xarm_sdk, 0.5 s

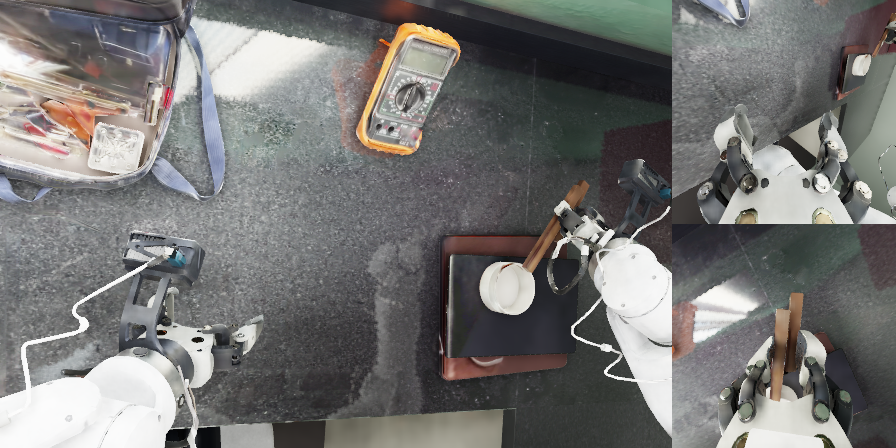R 512 -494 94, 49 -26 -84, -45 -89 1, 29. L 351 56 136, 32 -58 -75, -8 -80 59, 89. Camera 438 245 840, 3 -42 -91, 6 -90 42
right.set_servo_cartesian([511.9, -494.0, 93.7, 179.0, -33.3, -26.1])
right.set_gripper_position(205)
left.set_servo_cartesian([351.5, 55.9, 135.7, 141.7, -17.6, 8.0])
left.set_gripper_position(632)

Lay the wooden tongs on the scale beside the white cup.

right.set_servo_cartesian([390.7, -519.8, 90.6, 180.3, -33.4, -29.7])
right.set_gripper_position(53)
left.set_servo_cartesian([351.3, 56.0, 135.8, 141.7, -17.6, 8.1])
left.set_gripper_position(634)
